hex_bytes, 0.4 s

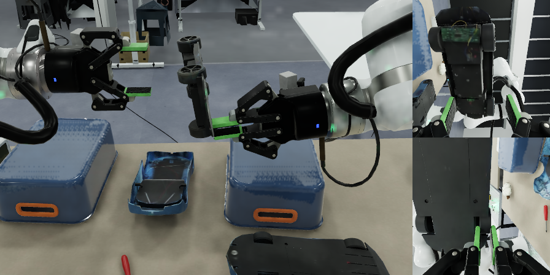R 24 327 570, -99 16 -2, 16 99 -3, 17. L -101 262 657, 100 0 2, 0 -100 0, 76. Camera 571, 0 52 86, 100 0 0

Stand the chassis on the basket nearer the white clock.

7DD7C77C38F08067E3FFF7FA7FA93B800800800251
